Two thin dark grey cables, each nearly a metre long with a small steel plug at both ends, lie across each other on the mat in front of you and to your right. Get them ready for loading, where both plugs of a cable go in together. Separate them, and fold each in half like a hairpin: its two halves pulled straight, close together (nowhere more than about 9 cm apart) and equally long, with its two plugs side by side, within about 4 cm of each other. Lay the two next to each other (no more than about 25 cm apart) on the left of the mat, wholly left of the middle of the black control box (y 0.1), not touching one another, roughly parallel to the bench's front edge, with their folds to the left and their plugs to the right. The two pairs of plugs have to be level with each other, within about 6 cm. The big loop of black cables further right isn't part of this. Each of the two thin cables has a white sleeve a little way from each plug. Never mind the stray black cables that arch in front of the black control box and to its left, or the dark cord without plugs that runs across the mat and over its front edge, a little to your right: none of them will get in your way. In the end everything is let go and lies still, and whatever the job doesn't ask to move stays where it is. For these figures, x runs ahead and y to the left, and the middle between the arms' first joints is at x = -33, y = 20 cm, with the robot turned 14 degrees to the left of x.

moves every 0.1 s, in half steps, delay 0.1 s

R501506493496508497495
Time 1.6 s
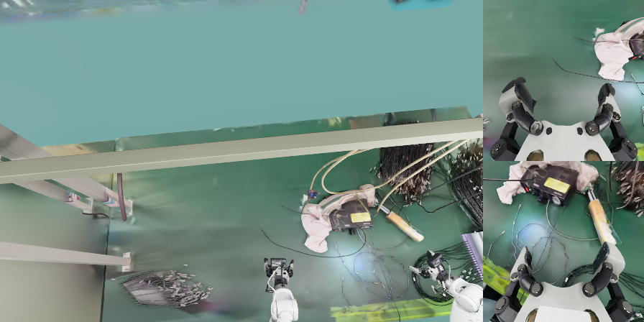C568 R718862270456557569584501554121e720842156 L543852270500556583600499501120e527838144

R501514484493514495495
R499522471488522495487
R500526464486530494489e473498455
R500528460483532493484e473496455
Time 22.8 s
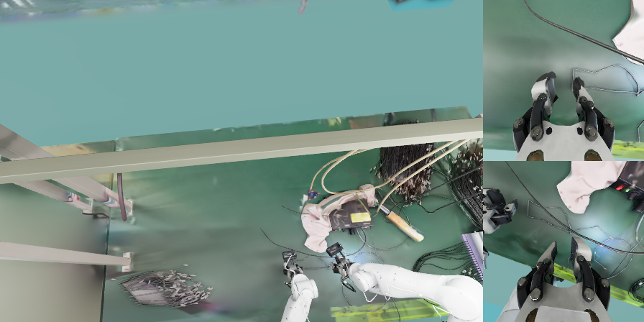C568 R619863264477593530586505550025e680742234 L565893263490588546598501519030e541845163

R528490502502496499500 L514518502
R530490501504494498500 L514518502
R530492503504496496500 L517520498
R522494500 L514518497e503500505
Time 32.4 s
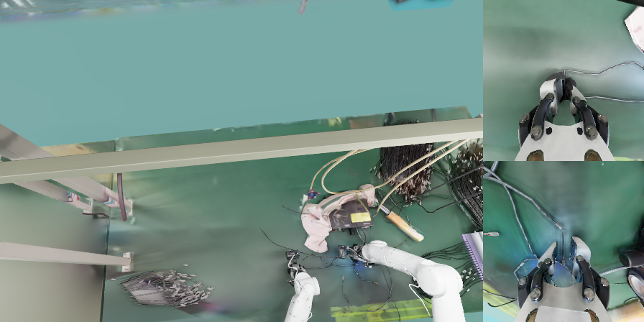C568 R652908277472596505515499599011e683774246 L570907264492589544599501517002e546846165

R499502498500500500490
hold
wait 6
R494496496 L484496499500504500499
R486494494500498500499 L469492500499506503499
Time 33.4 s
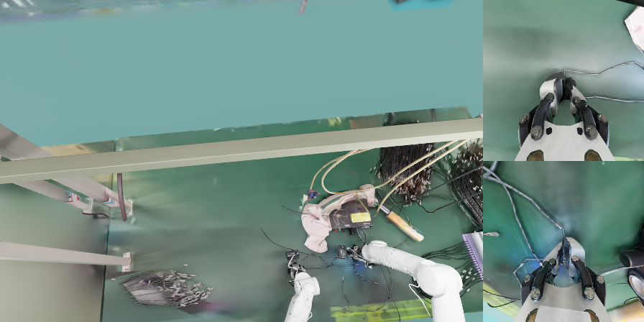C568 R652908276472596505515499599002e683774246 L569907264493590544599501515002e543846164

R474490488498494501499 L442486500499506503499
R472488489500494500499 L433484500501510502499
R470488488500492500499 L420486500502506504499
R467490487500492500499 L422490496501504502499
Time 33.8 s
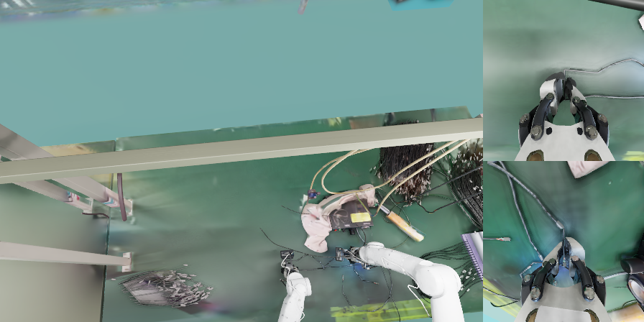C568 R646907274471596503511500599002e681773246 L559905263495590544600501510002e538844162

R468494489502492499499 L422494496
R470498488502492499499 L421498494
R469498487499492498499 L423500494
R469498487499492498499 L420502493
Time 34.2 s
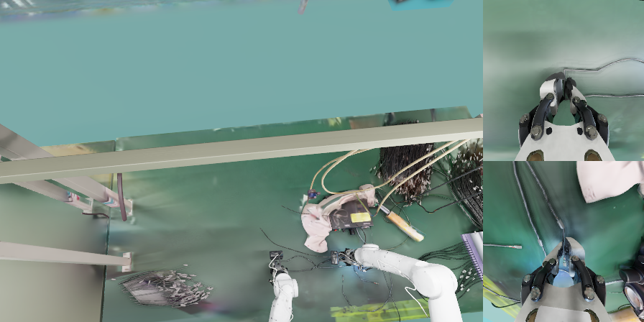C568 R639906271471596502505499600002e677772245 L545904263496590544600501508002e531841159

R467500487500492500499 L423504494
R470500488502492499499 L425504493
R470502488502494499499 L437504495
R469502487499494498499 L446502495
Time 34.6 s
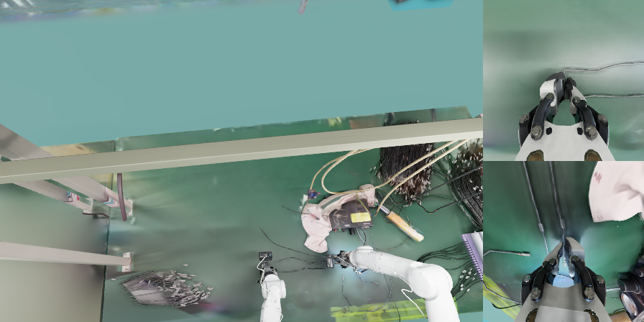C568 R633906268471596501500499600002e673773245 L531905262495590544600501508002e526839157

R471506486 L455504495
R468506489 L455506495
R481504494502500499514 L471504496501500502525
R496500500502500499509 L486500498501500502525
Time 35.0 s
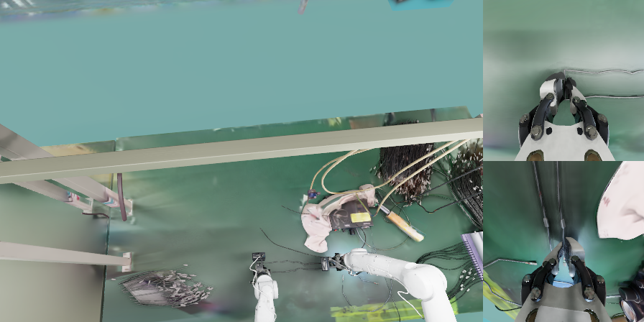C568 R627907265471596500498500600004e670774245 L524906261495590544600501508008e524837156

R504500503500500500505 L496498500500500500518
R504500503 L496496500
R503500505 L494496501
R503498505 L496498502
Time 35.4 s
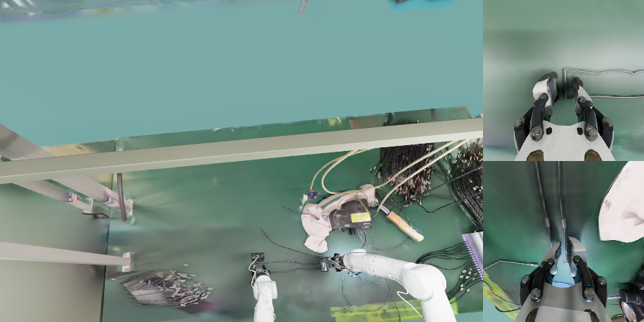C568 R627907265471596500498500600009e670774245 L524906261495590544600501508026e524837155

R502498504
R505474502 L498474501
R509450500 L498448501
R530436498502514499500 L499416503
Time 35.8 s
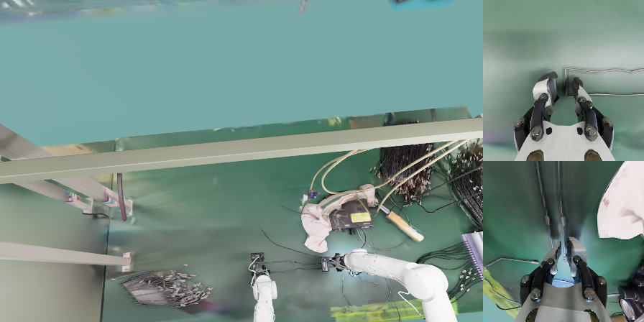C568 R628903265471596500498500600009e672770244 L524901261495590544600501508026e522836155

R549436491502526499500 L501398502
R552460488499528498500 L500402504
R546484488499526498500 L499414507
R541496488499524498500 L500422504e463468512
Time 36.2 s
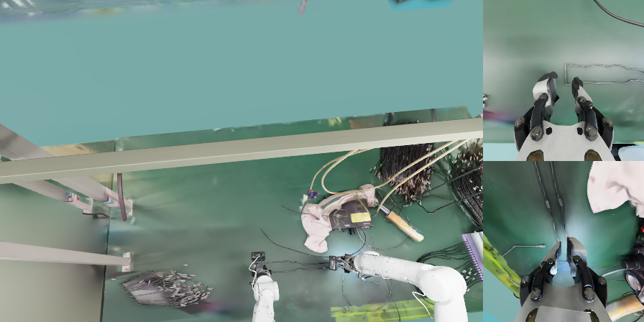C568 R637895263472596506517499599009e678761243 L524883260495590543600501508026e518832155

R525496492500514500500 L500452504e464468509
R531496491500520500505e538494499 L497482504
R545496487500532500505
R557498480498538501500
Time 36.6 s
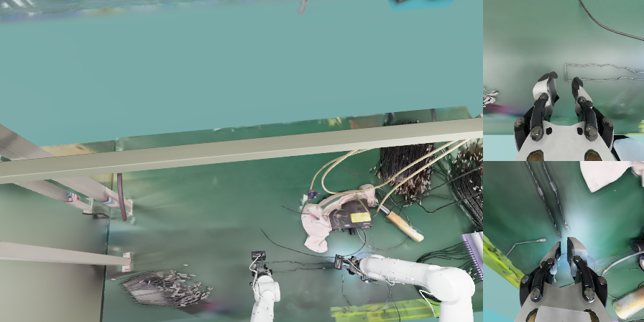C568 R644894261474596511534499594013e685759243 L524877261495590544600501508026e513828156

R557496480498536501500 Le482482504
R558496482498538501500 Le478476504
R556496483500538500500 L496500500
R556498483500536500505
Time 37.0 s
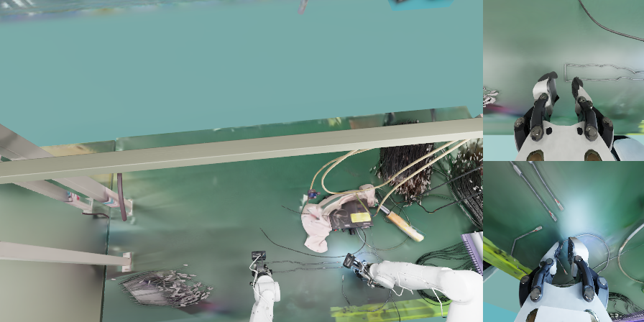C568 R656894258478596518559499581014e696758241 L524877261495590544600502508026e511826157

R555496481498536501505e566504485
R556496483500538500505e572506482
R555496481501538502500 Le479478504
R554498482499536503500 Le478476504
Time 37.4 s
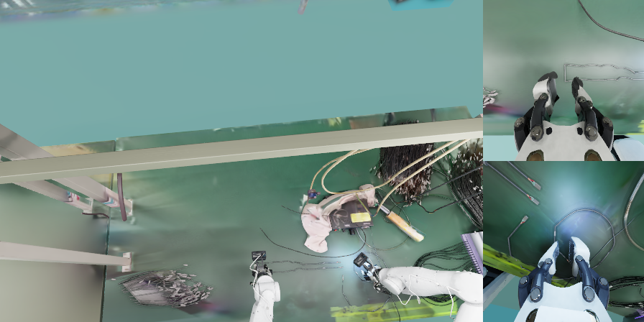C568 R668894255483596523578499563019e708759238 L524877261496590544600500509026e511826157

R556498483498538501500 L495500498
R556496483500538500500
R555498481500538500500
R558502482500536500505
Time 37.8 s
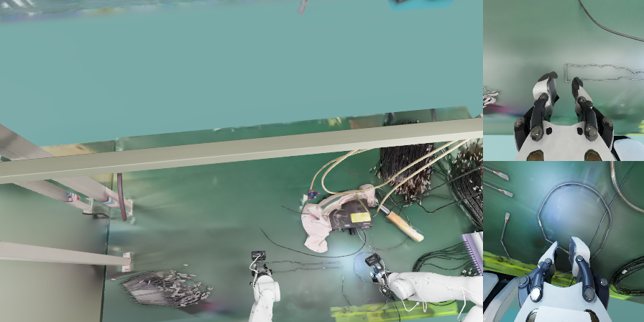C568 R679894251490596526592499539020e720760233 L524877261495590544600501508026e509823157

R563506482501536502505e565518461 Le487482504
R563512482501536502500e564522459 Le485482505
R563516482501534502500
R555518484500526500500
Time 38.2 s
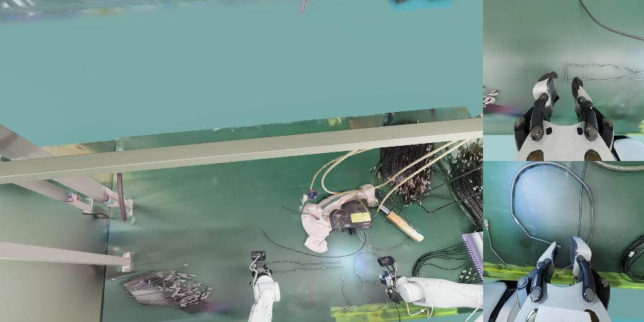C568 R692896248496596529599499515024e730764226 L523877261495590544600501508026e507822157

R547520488500520500500
R538518492500516500500
R524510495500510500500
R516510496500506500500 Le489486505
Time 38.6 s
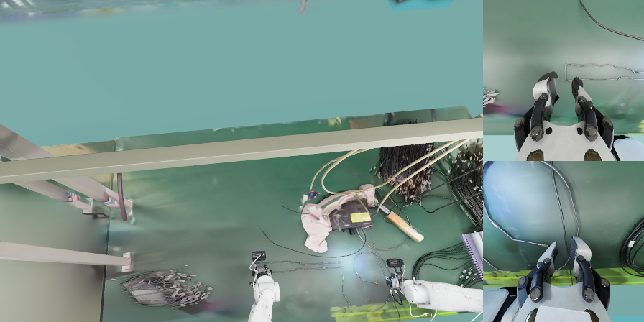C568 R700899245500596529600499504024e735766222 L524877261495590544600501508026e507821157

R517512498500506500500 Le489486505
R518512496500506500500e516514488
R516510496e513512487
R513508496500504500500
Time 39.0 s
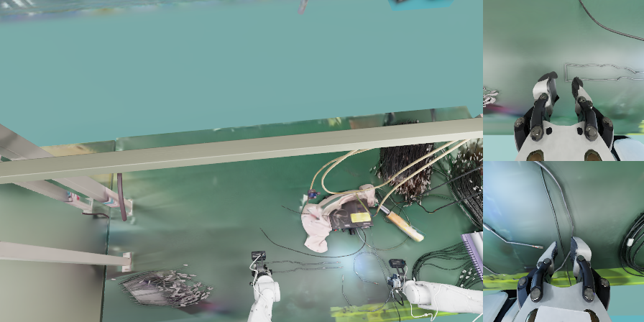C568 R702901245500596529600500501024e737768221 L523877261495590544600501508026e506820158

R511508495498504501500
R511508495500504500500
R512508496499504498500
R510506497
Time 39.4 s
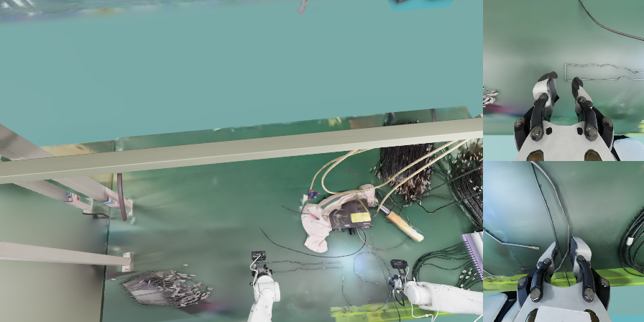C568 R705902244501596529600499498024e738769220 L524877261495590544600501508026e506819158

R504502500 Le493490504
R502502499 Le494490505
hold
hold
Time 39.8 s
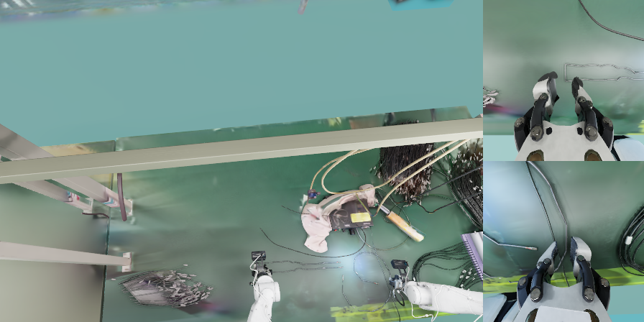C568 R705903244502596529600499498024e739770220 L523877261495590544600501508026e505818158

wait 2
R503504501
R503510501501502502500
R501510502
R501508502
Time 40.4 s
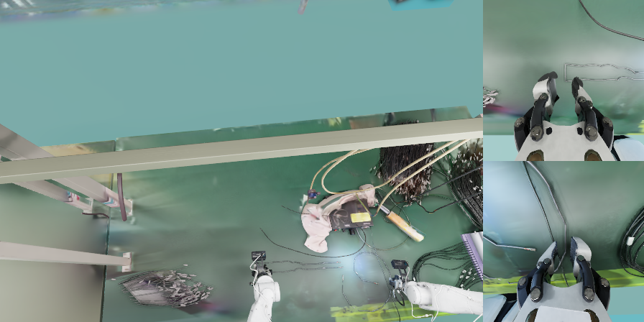C568 R706904244501596529600500497024e739771220 L524877261495590544600501508026e505818158

R501510502
R501508502
R501508502
R502510504
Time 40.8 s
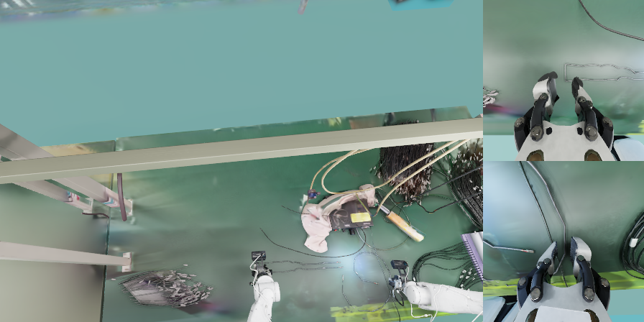C568 R706906244501596529600500497024e739772220 L524877261495590544600501508026e505818158

R501510502
R501508502
R499506503
R500500500
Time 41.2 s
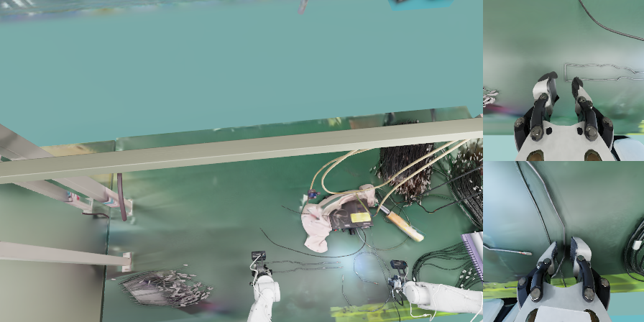C568 R706907244501596529600500497024e739774221 L524877261495590544600501508026e505818158

R500500500
hold
hold
hold
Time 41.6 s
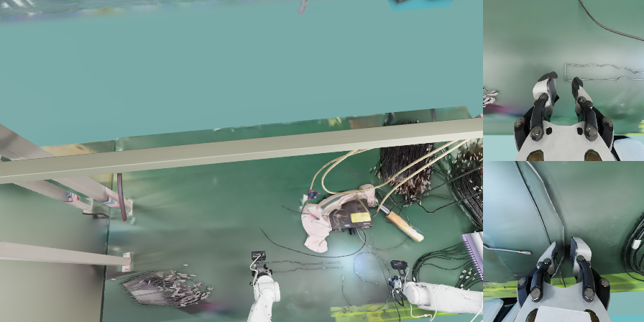C568 R706907244501596529600500497024e739773221 L524877261495590544600501508026e505818158

R498500501
R498500501500500500476
R498500501500500500476
R500500500500500500488
hold
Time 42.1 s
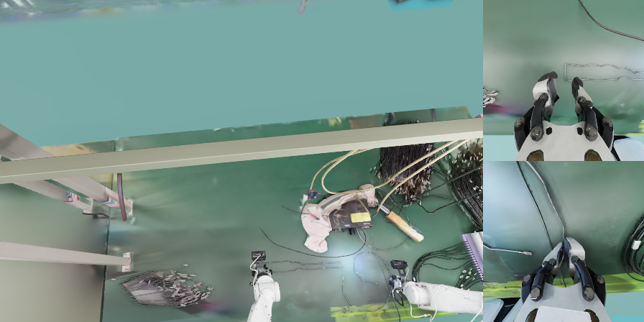C568 R706907244501596529600500497002e739773220 L524877261495590544600501508026e505818158

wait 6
R500490500
R500480500
R498466501
R498458501
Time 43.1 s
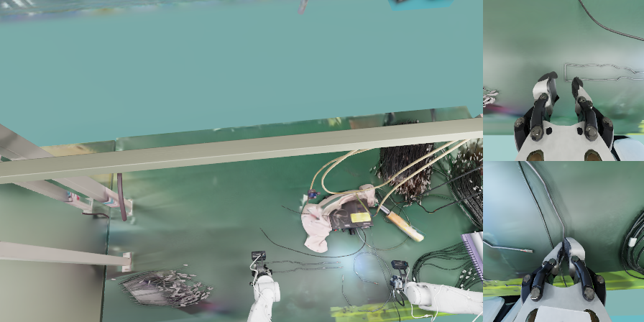C568 R706904244501596529600500497001e739769219 L524877261495590544600501508026e505818158

R499434503
R500414504498498501500
R507398510499496503500
R515390513e483392439
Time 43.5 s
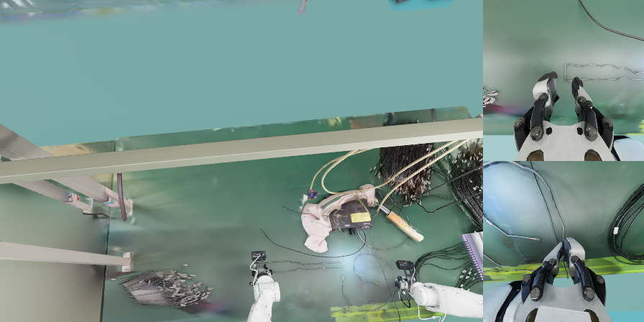C568 R706889243499596527600501498001e738755212 L524877261495590544600501508026e505818158

R524386513503496501500e477392427
R524386513
R530386512502498499499
R529388510500498500499
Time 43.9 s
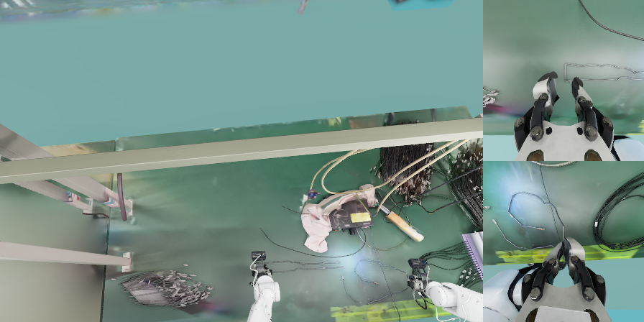C568 R711867244497597526600503501002e731735199 L524877261495590544600501508026e505818158

R528388511502496499499
R527388509503496501500
R524388508e464460402
R526386512502500499500e471474405
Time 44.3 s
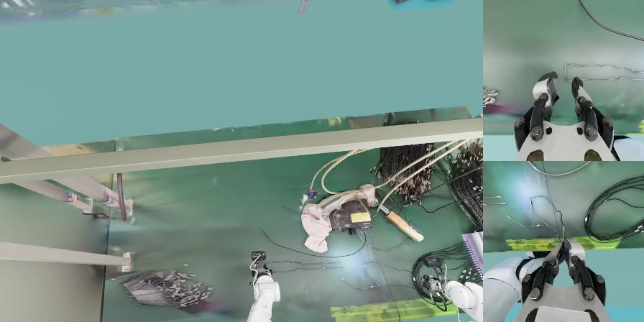C568 R715845244495597525600504503002e722722182 L524877261495590544600501508026e505818158

R521384514503498501499
R520384513
R521388512504496500499
R521390510
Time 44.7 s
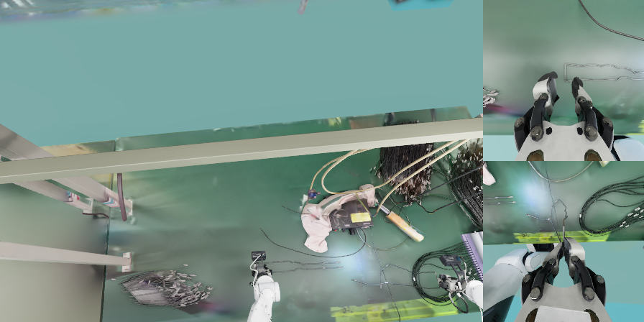C568 R718823245493597524600506506002e716718167 L524877261495590544600501508026e505818158

R518402509502498499499
R515414508e498504470
R515420508e503508474
R511418508503498501499
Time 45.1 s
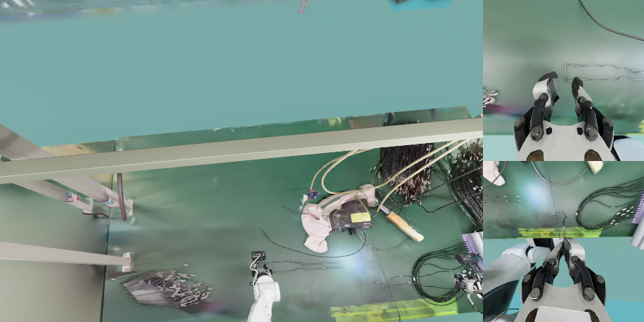C568 R721806245493597524600506507002e713718160 L524877261495590544600501508026e505818158

R507448505
R504480504
hold
hold
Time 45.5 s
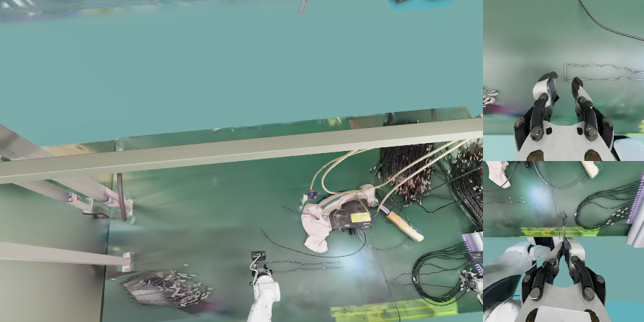C568 R722799246492597525600506507002e713719158 L524877261495590544600501508026e505818158

hold
R478500500501492502499
R454502498501482502499
R434506497500476500499
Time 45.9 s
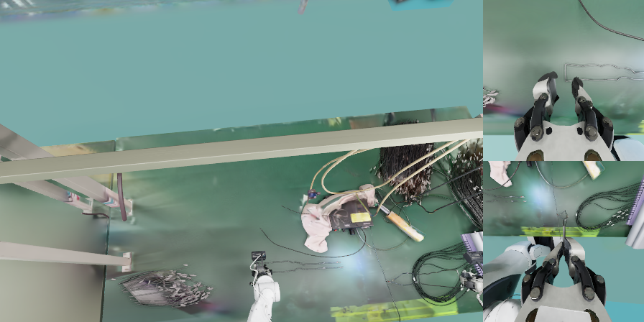C568 R718799246490597524599507513002e713719158 L524877261495590544600501508026e505818158

R428506498500472500499
R429506497500472500499
R429506497501474502499
R426508499501474502499e517506507
